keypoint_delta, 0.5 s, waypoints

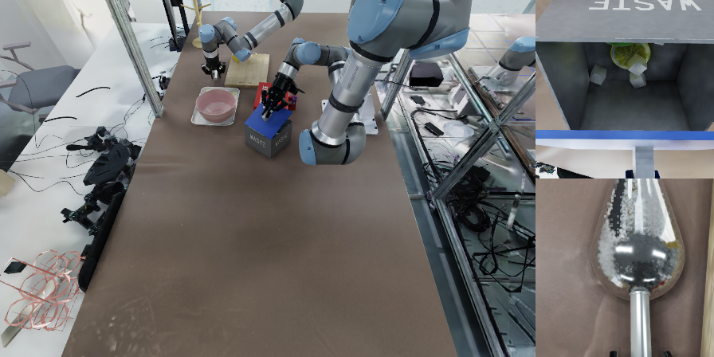R -308 978 1444, -3 97 26, 99 0 12, 42. L -11 815 931, -47 66 -58, 78 0 -62, 15. Camera 1005, 0 81 58, 100 0 0

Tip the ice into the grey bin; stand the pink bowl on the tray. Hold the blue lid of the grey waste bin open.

R500500500541500505459500496 L499499500517501486484502513
